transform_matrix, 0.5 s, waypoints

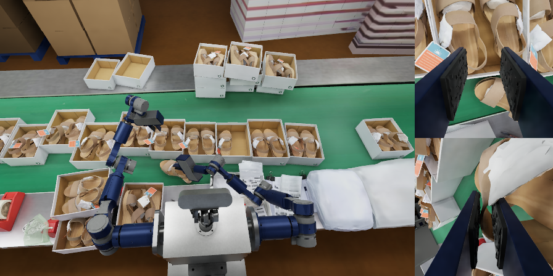R 426 155 123, 43 64 -63, -49 -42 -76, 9. L 606 255 256, 17 -21 -96, -15 -97 18, 28. Camera -175 10 1300, 56 -3 -83, -5 -100 1
right matrix: 0.758 -0.486 0.434 0.426 -0.639 -0.425 0.641 0.155 -0.127 -0.764 -0.633 0.123; gripper: 0.009
left matrix: 0.973 -0.151 0.172 0.606 -0.114 -0.972 -0.206 0.255 0.198 0.181 -0.963 0.256; gripper: 0.028

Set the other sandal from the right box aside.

right matrix: 0.757 -0.492 0.430 0.426 -0.640 -0.424 0.641 0.154 -0.133 -0.761 -0.635 0.123; gripper: 0.027
left matrix: 0.973 -0.151 0.173 0.606 -0.114 -0.972 -0.206 0.255 0.199 0.181 -0.963 0.257; gripper: 0.027
